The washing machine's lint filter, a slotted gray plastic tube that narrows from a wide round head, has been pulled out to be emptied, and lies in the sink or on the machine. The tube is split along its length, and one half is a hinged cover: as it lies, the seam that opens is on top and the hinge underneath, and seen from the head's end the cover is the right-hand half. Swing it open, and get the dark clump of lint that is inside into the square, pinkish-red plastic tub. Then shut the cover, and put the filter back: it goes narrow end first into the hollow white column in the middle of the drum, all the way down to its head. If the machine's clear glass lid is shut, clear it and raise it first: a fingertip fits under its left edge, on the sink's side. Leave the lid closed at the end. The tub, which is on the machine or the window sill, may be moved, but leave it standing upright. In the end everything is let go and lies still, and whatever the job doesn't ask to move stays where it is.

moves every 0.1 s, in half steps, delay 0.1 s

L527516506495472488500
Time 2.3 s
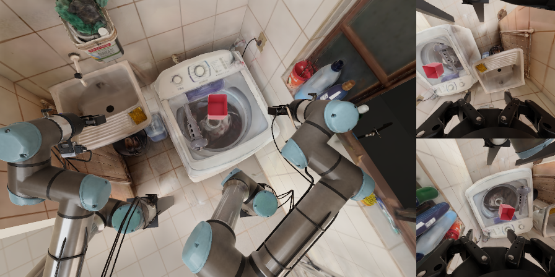C575 R582674327494589546401500488088 L404669311495586551400500490087

L552532512491446475500
L577546517488420465500
L592556522485404457500
L602560523484396455500
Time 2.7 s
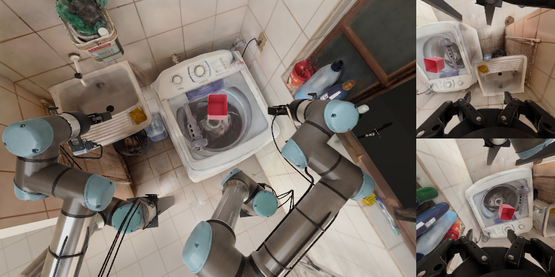C575 R582674327494589546401500488088 L408671312494587548403506477087

L606562525484390452500
L609564525482388454500
L611564524482388454500
L611564524481388452500
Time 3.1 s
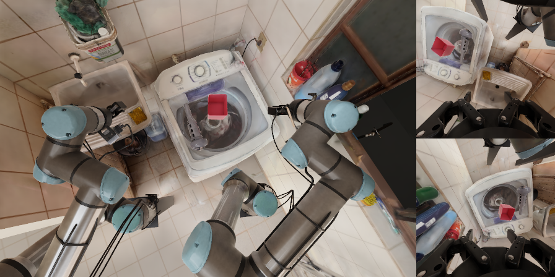C575 R582674327494589546401500488088 L421680315492592537429521432087

L612564523483388451500
L612568523484388452500
L615570523482386454500
L618578520484386458500
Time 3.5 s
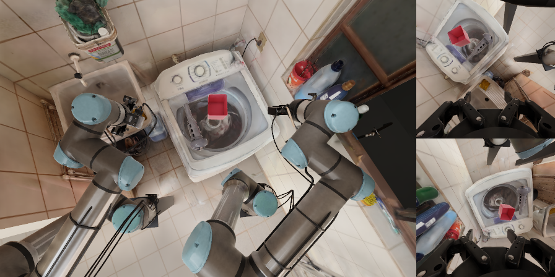C575 R582674327494589546401500488088 L435688318496596527473525407087

L621588517484384461500
L625600513485384468500
L630608509483382472500
L634620505483382478500
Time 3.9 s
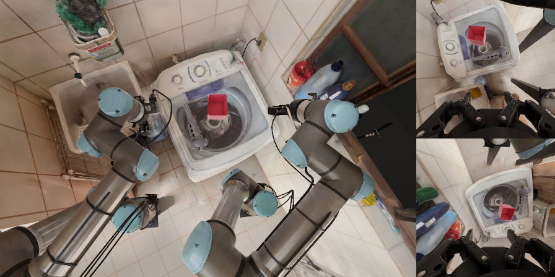C575 R582674327494589546401500488088 L449698320501598520523519405087

L637630500482380484500
L640638497481380488500
L642646493481378491500
L645650490481378493500
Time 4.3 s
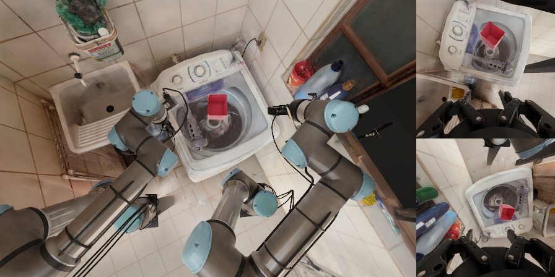C575 R582674327494589546401500488088 L466713321501599513568509427087

L646654489479378495500
L645654490479380495500
L644652489478382496500
L626648491480392496500
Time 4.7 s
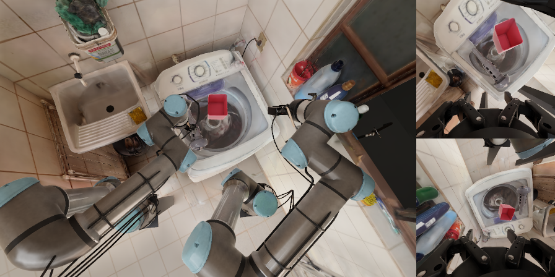C575 R582674327494589546401500488088 L483731320499600504595502469087

L610644490483404496500
L582642493487420498500
L560642492492436500500
L536640492494450500500
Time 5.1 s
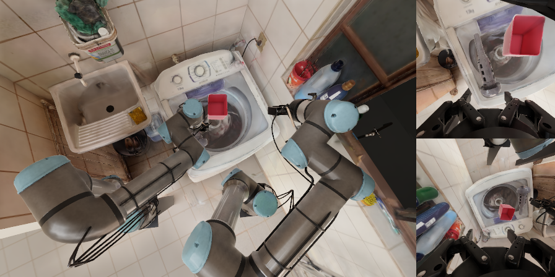C575 R582674327494589546401500488088 L497748319501600497599500510087

L522636491497460500500
L510602493499472499500
L506570495500482500500
L502540496500490500500
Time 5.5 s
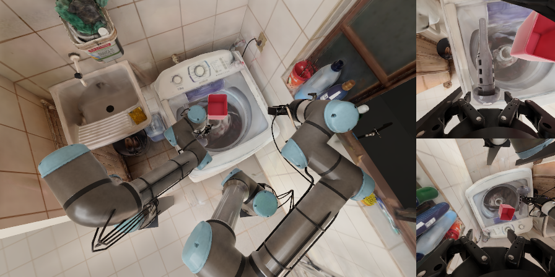C575 R582674327494589546401500488088 L500764318501600496596500528087

L500520497
L500510500
L500506500
hold
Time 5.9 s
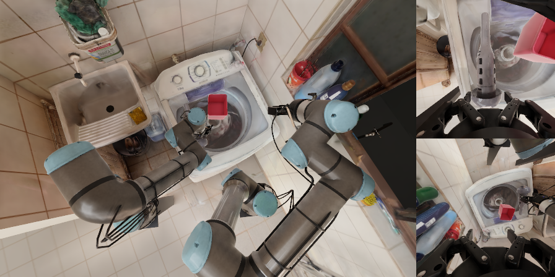C575 R582674327494589546401500488088 L501767318502600496595500531087

hold
hold
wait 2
L500526500498500513500
L500554500496498525500
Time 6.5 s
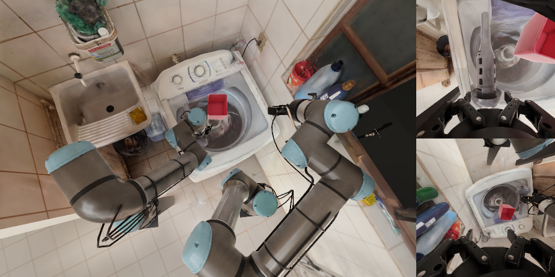C575 R582674327494589546401500488088 L501768318501600495595500531087

L499572501494498529500
L497580500496498528500
L496578498496500520500
L493574498498500513500
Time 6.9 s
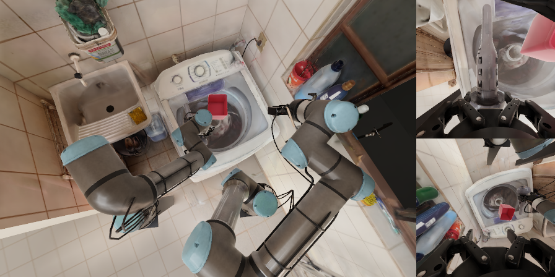C575 R582674327494589546401500488088 L500775318491599494594511532087

L496554498500500506460
L497536500500500503460
L497520500501500501460
L499510499
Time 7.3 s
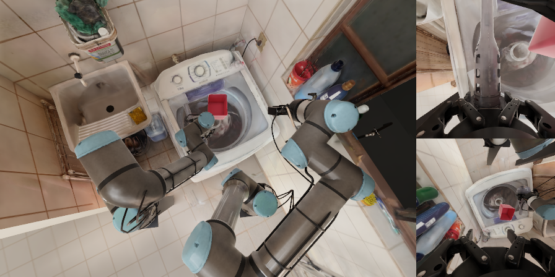C575 R582674327494589546401500488088 L500782318487599493594514532084

L500506500500500500460
L497500497500500500460
L496500496500500500460
L496500496500500500460
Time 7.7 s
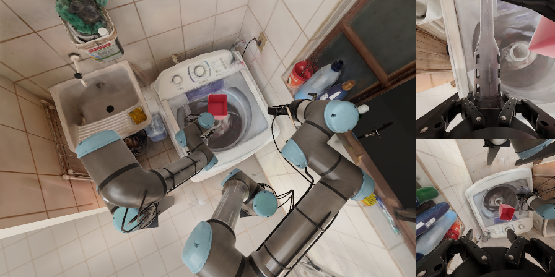C575 R582674327494589546401500488088 L500783318487599493594514532078

L497500497
L497500497
hold
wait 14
L497502497499500501514
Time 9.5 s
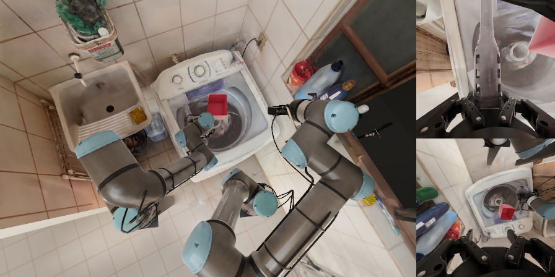C575 R582674327494589546401500488088 L500782317487599494594514532078

L497502497499500501509
L497502497499500501509
L497502497499500501509
L497502497499498501509
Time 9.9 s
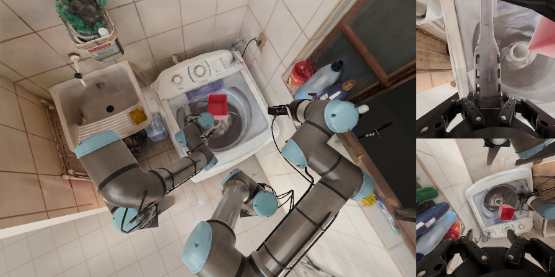C575 R582674327494589546401500488088 L500782317487599493594514532082

hold
hold
hold
hold
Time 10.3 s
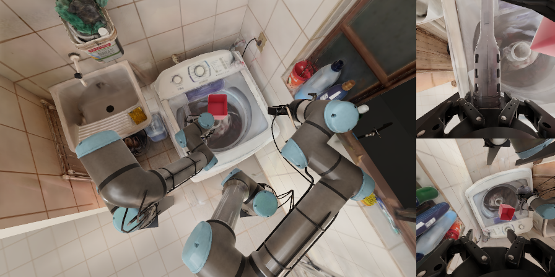C575 R582674327494589546401500488088 L499783317487599493594515532086

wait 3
L500498503500502503500
L498496504500502506500
L498498504
L498498504
L499500501500500503460
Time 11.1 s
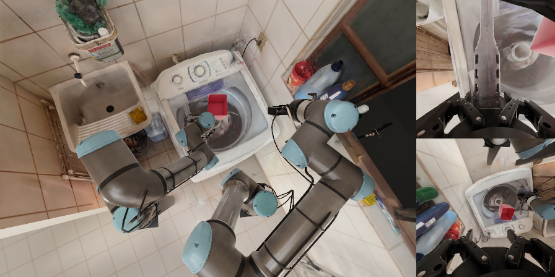C575 R582674327494589546401500488088 L499782317485599492593516532086

L500500500499500501460
L500500500500500500460
hold
L500500500500500500460
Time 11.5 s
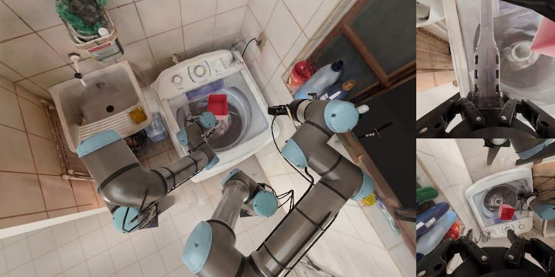C575 R582674327494589546401500488088 L499782318484598492593517532072

L500500500500500500460
L500500500500500500460
L500500500500500500460
hold
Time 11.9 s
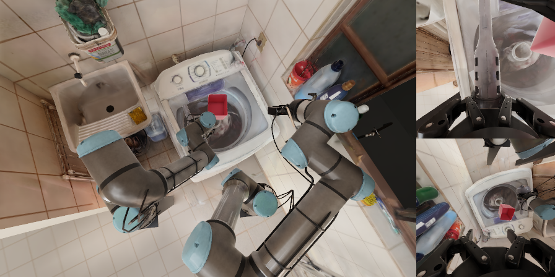C575 R582674327494589546401500488088 L499782318484598492593517532064

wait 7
L496460501
L493420504
L487386506502496493490
L482366510504494486490
L472366514506486468490
L465370515508478455490
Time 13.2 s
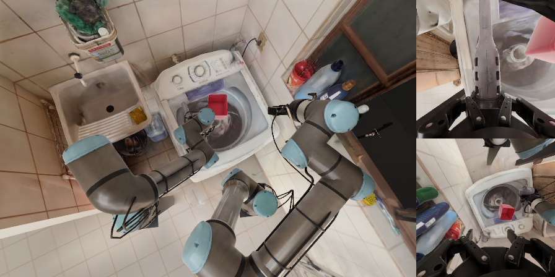C575 R582674327494589546401500488088 L498771318487599493593515533064

L458378516511472441490
L454384518512468433490
R449500509493494498500 L452388519515464427490
R397500515487488495500 L451390520515464424490
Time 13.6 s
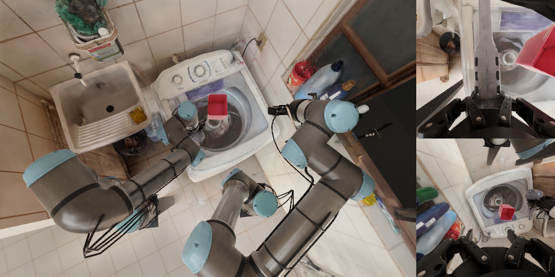C575 R582674327494589546401500488088 L493756320510599496590493543064

R349500524482482492500 L449390522517462423490
R317500528478478490500 L448390520517462423490
R302500531476476489500 L450392519518464424490
R293498531476474489500 L450394519521466425490
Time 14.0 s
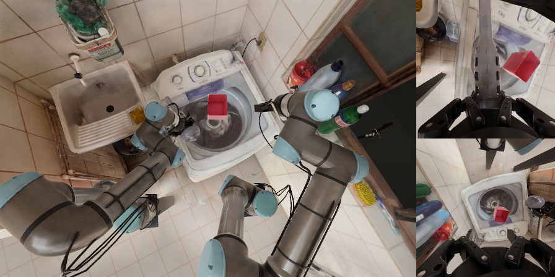C575 R566674330493592539402501481088 L488743323540591506575463555064

R289498532476474489500 L455402516526472428490
R286498532475474490500 L458408514533476432490
R285500530474474489500 L463418509541480438490
R285502530474474489500 L469428507548484443490
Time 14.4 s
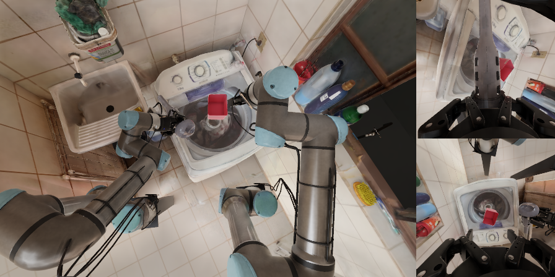C575 R542674334494596529404502471088 L482732326564574522552437558064

R285502530474472489500 L471436504554486446490
R285502530474472489500 L474440502558488448490
R286502529474472489500 L475442499561490451490
R286502529475474490500 L476444497562490452490
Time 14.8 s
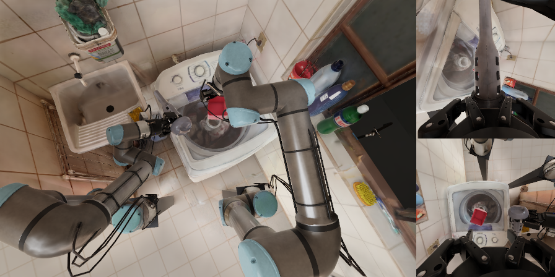C575 R516674338495598517409503460088 L479724327577550540531416545064

R283504529474474489500 L475444496562490452490
R279506530474474489500 L475444496562490452490
R286522526476476489500 L476444495559492460490
R296538522478478490500 L479442495558494469490
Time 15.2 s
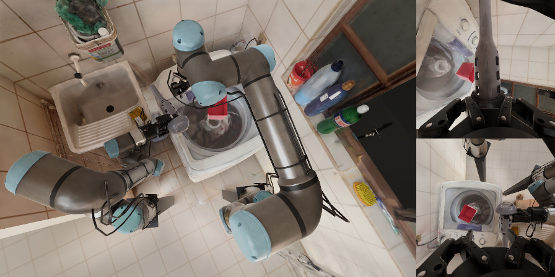C575 R490674342498600506414502449088 L477717328582522553511403522064

R322572515483482494500 L485456495543496480490
R347598509487488495500 L490468498529498487490
R379618504493492498500 L493482498516498494490
R405628500 L497490500509498498490
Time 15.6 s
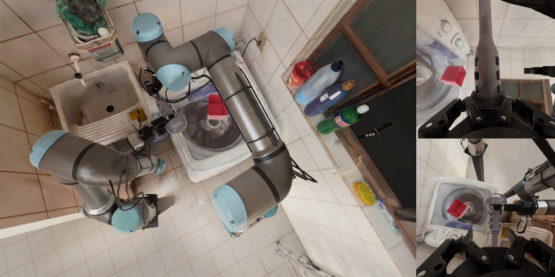C575 R468681344502600498418500443088 L475711327582502557501400503064

R436600498 L499496499
R462572497
R479542498
R489524499
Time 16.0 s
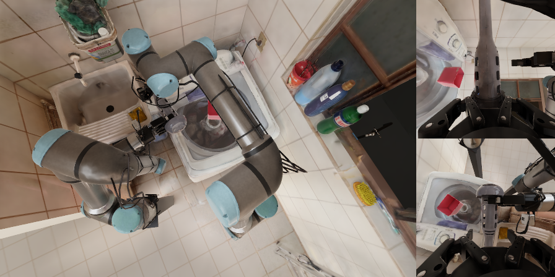C575 R459693344502600497419500442088 L474710327582500558500400500064

R494512500
R497508500
R499504499
hold
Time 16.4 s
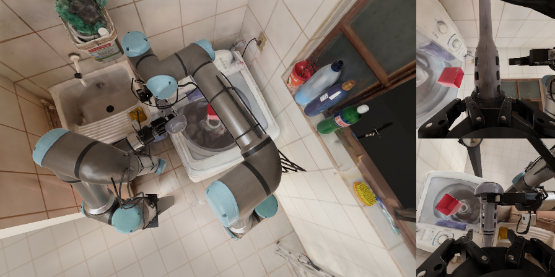C575 R458695344502600497419500442088 L474710327582500558500400500064

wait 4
R501526499
R503552494
R503570494
R503578494
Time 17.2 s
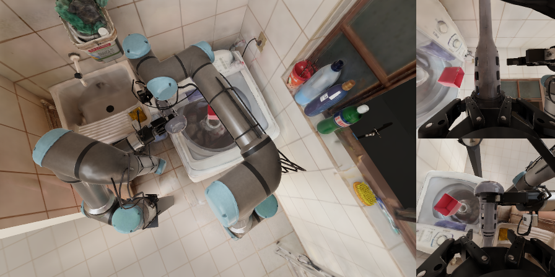C575 R458699344502600497419500442088 L474710327582500558500400500064

R503576494
R502570496
R501550499501500501460
R501532499501500501460
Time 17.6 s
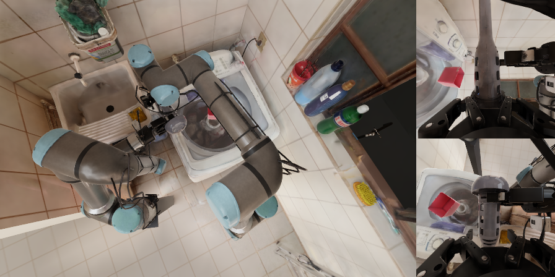C575 R459707343502600497419500442088 L474710327582500558500400500064

R501516499501500501460
R500506500
R500502500500500500460
R500500500500500500460
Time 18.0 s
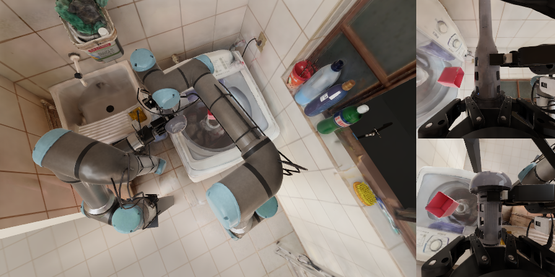C575 R459711343501600497419500442058 L474710327582500558500400500065

R500500500500500500460
R500500500500500500460
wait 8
R500496500491500514490
R501492501480502526490
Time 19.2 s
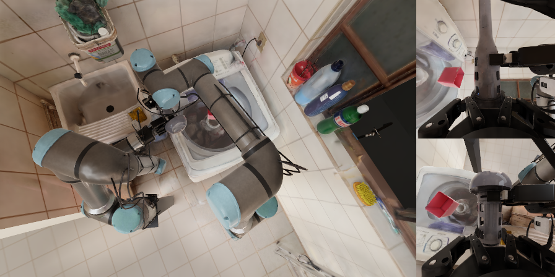C575 R459711343501600497419500442058 L474710327582500558500400500065

R501486501470502541490
R504482502462502553490
R506480503454502563490
R507478505450502570490
